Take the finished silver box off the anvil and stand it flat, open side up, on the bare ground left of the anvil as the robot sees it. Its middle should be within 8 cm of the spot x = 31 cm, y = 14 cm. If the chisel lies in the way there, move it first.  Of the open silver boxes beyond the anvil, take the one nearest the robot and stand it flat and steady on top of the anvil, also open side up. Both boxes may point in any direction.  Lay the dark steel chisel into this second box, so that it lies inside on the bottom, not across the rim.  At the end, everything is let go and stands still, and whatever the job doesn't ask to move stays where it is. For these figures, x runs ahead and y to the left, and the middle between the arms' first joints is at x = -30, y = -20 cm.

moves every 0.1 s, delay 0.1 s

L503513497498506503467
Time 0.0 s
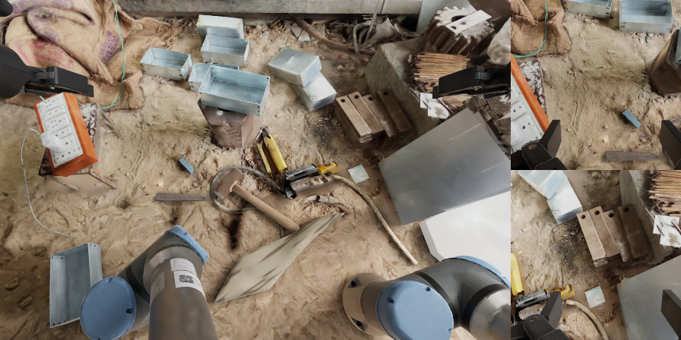C567 R589588326499587548600501500087 L408589331502587549600499497088

L506527493496512507467
L511549488493523512467
L513560485491529514483
L515568483489533515500
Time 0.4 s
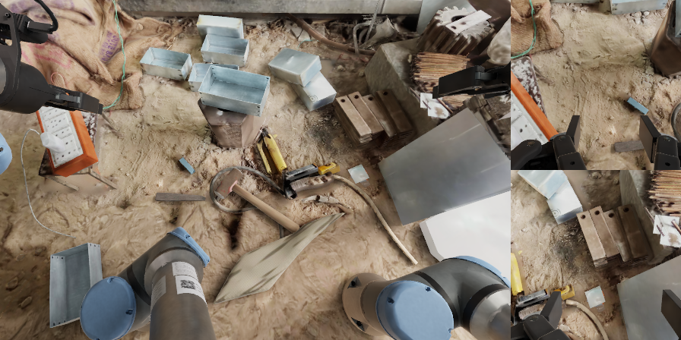C567 R589588326499587548600501500087 L411600328502590543597508479055

L515568483489533514500
L515569483489534513500
L515569484489535511500
L515569483489535510500
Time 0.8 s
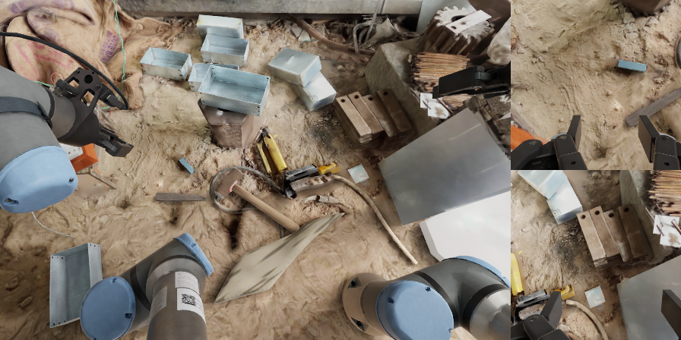C567 R589588326499587548600501500087 L416625322501596529577517439054

L515569483489535509500
L515569483489535507500
L515569483489536506500
L515568483489536504500
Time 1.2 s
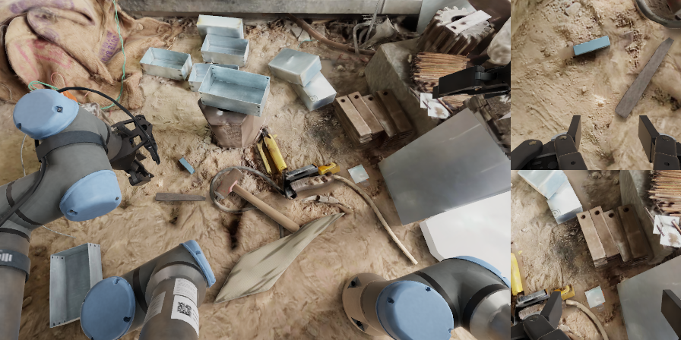C567 R589588326499587548600501500087 L422650316501599515541513410054

L515567483489536504500
L512554487491528502500
L509541490493521502500
L504520495497510500500
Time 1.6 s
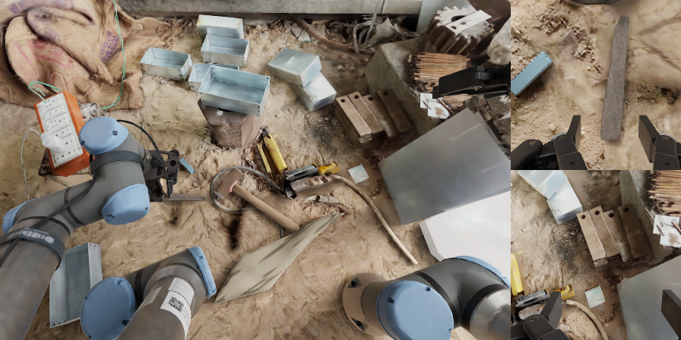C567 R589588326499587548600501500087 L427672310501600502502502400054

L502508498499505500500
hold
hold
hold
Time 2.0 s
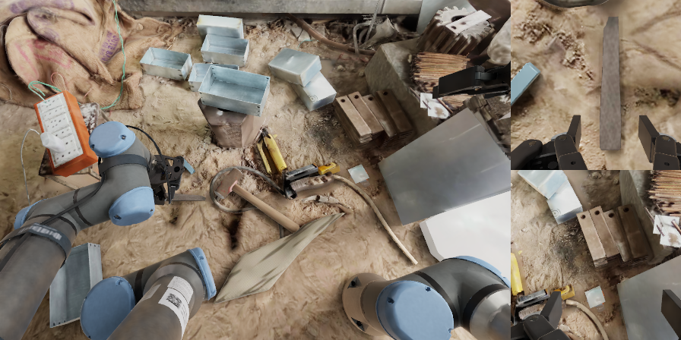C567 R589588326499587548600501500087 L428676309501600500495500400054

L508510497
L516520494
L517532494
L510536497
L504530499
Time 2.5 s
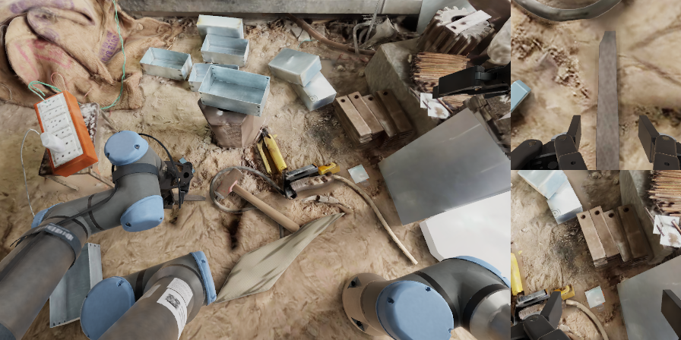C567 R589588326499587548600501500087 L432685308501600501495501400054

L501521499
L500509500500500500460
L500505499499500500460
L500501500500500500460
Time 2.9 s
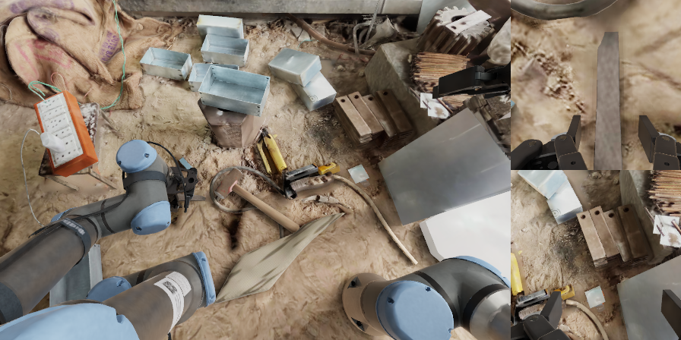C567 R589588326499587548600501500087 L433690308501600500495500400047

L500500500500500500461
L500500500500500500475
L500500500500500500475
L500501501500500500475
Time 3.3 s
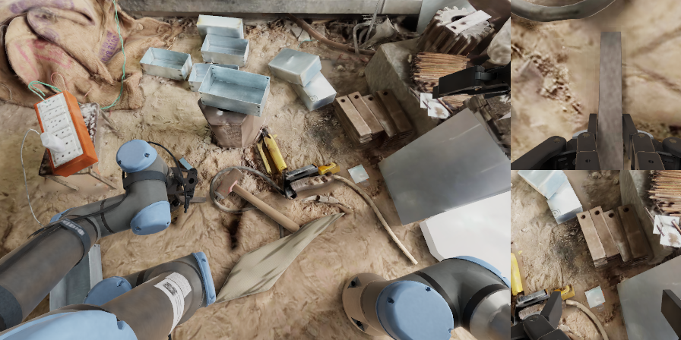C567 R589588326499587548600501500087 L433690307501600499495499400025

L500502501
L500500500
hold
L500489500
L500477500
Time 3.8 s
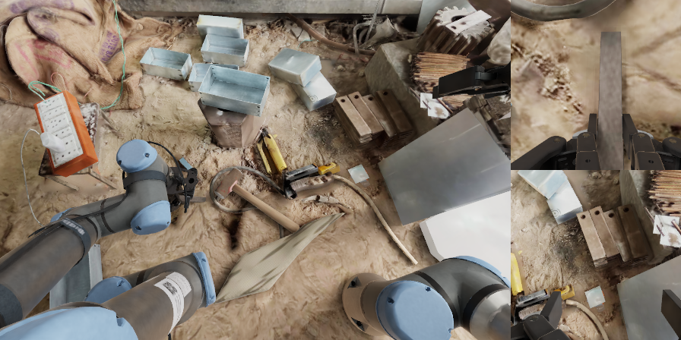C567 R589588326499587548600501500087 L433690307501600499495499400025

L499469501
L500471501
L500483501
L500492501
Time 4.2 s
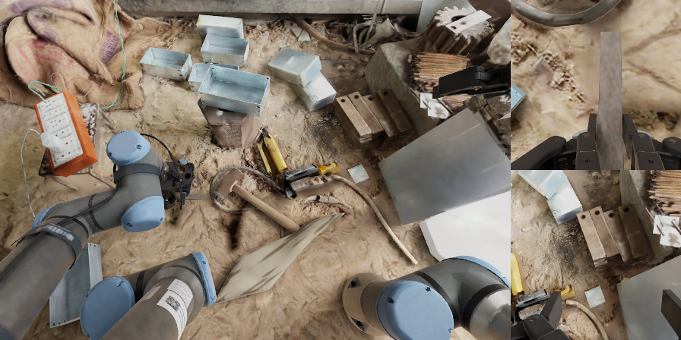C567 R589588326499587548600501500087 L433680307501600499495499400025

hold
hold
L497495512
L494489524
L490479544501501500490
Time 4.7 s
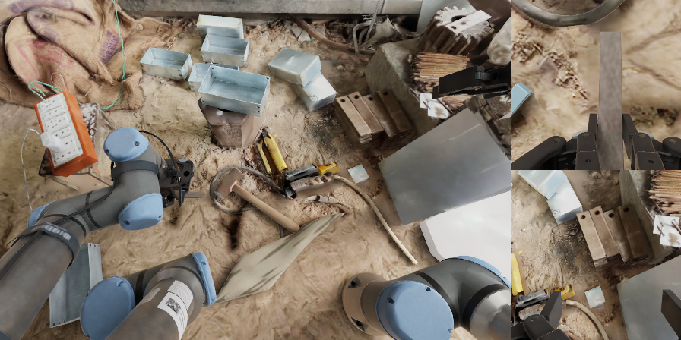C567 R589588326499587548600501500087 L432679309501600499495499400025

L488474554
L486470563500502499490
L486470562
L486469563499502499490
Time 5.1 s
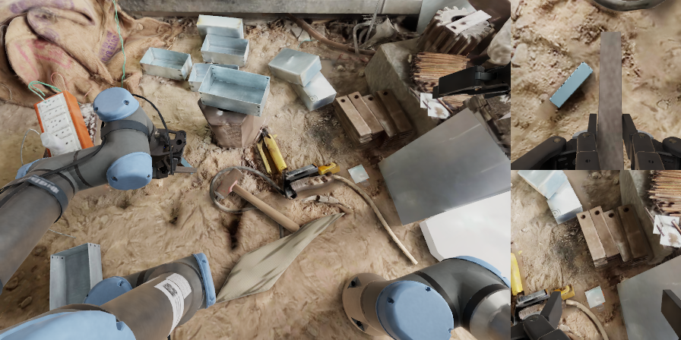C567 R589588326499587548600501500087 L428669328501600500494500400025

L486470563
L486470563499502499490
L486470563
L490472564499502499490
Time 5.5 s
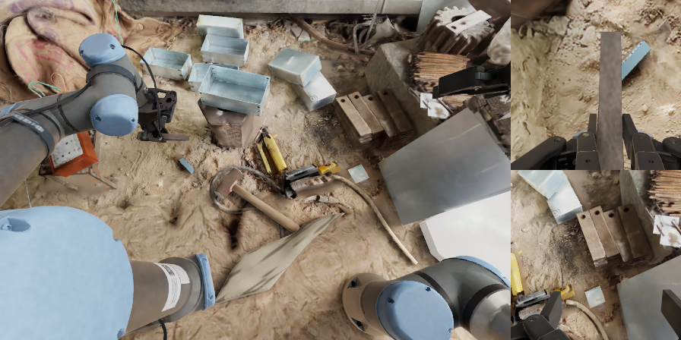C567 R589588326499587548600501500087 L422658351502600499492499400025

L493475566
L501480567499502499490
L506483569
L516490568
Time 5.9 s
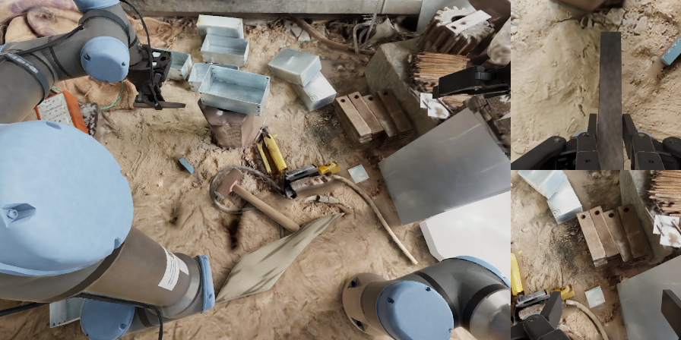C567 R589588326499587548600501500087 L420649375503600498490498401025

L521494568500501499490
L529502564
L533506563
L539512559499500499490
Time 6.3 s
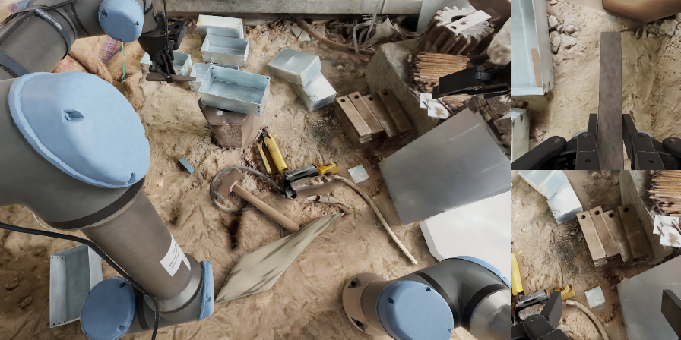C567 R589588326499587548600501500087 L428647399504600498488498401025

L542514557
L544516555
L544515555
L540524550499500499490
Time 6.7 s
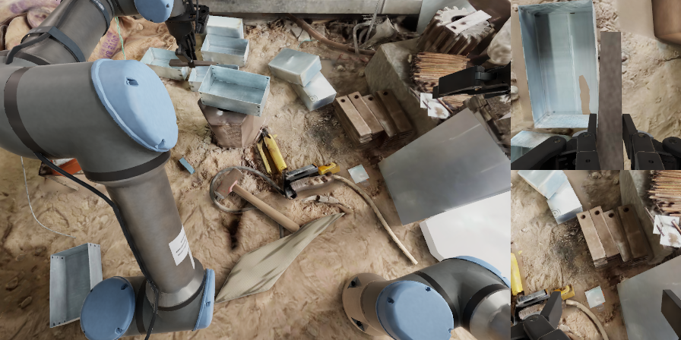C567 R589588326499587548600501500087 L443652420505600497488498401025

L536532545
L522536526
L511533513
L501520501
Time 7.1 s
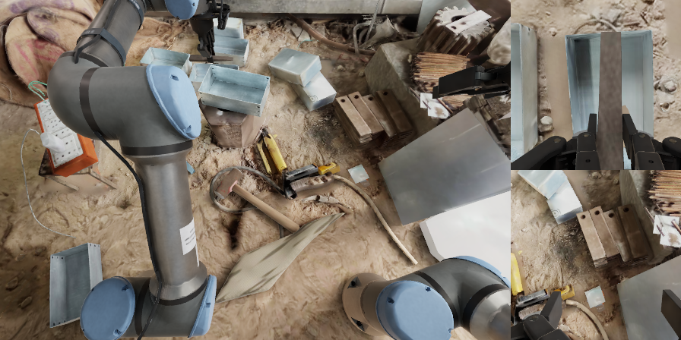C567 R589588326499587548600501500087 L454662434505600496488497401025

L500510501
hold
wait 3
L499507496500497504490
L498513492500494508490
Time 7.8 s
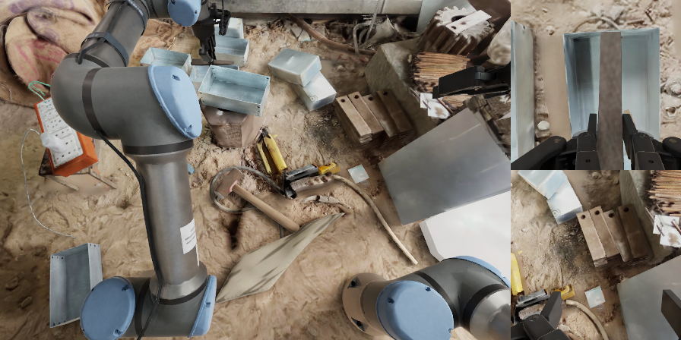C567 R589588326499587548600501500087 L454666434505600496489497401025

L499522491500494507490
L499524496501497503490
L500529499
L499531499
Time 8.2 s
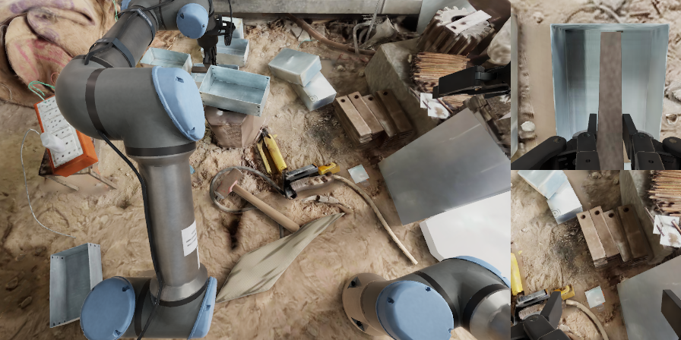C567 R589588326499587548600501500087 L453674432499600497494497400025

L499529499
L499526499
L499520500
L499516499
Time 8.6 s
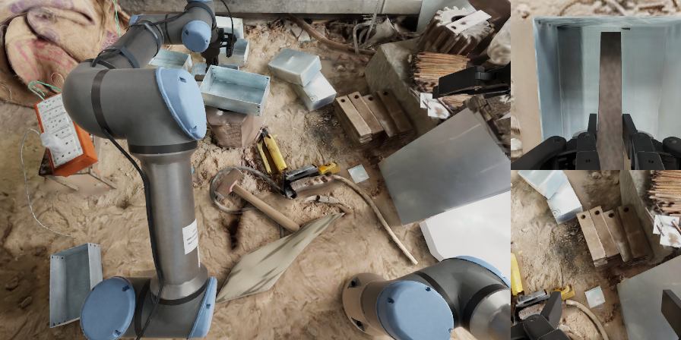C567 R589588326499587548600501500087 L453684431499600497494497400025

L499508500500500500514
L499503500500500500510
L499500500500500500510
L499499500500500500505
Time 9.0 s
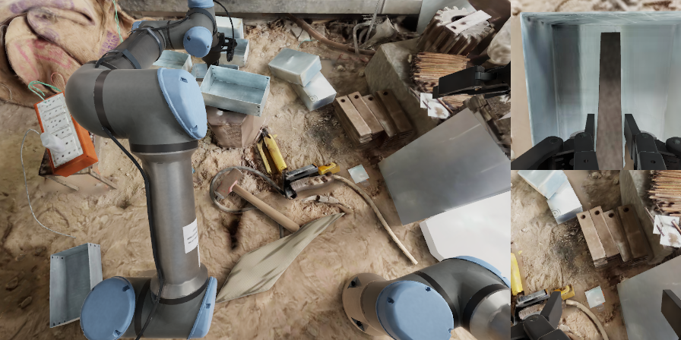C567 R589588326499587548600501500087 L453687431499600497494497400033

hold
hold
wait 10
L500487500
L500474500
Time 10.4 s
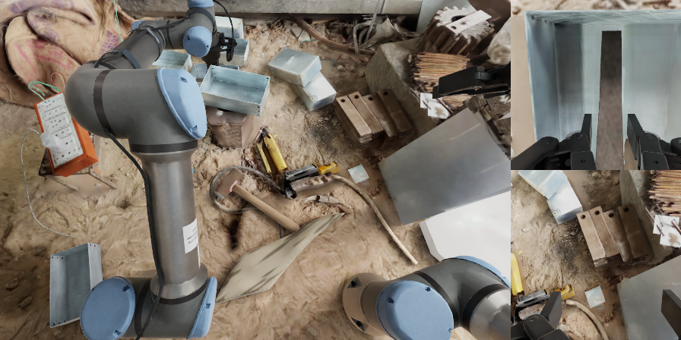C567 R589588326499587548600501500087 L453687431499600497494497400034

L500452500
L500440500
L500430500
L500429500
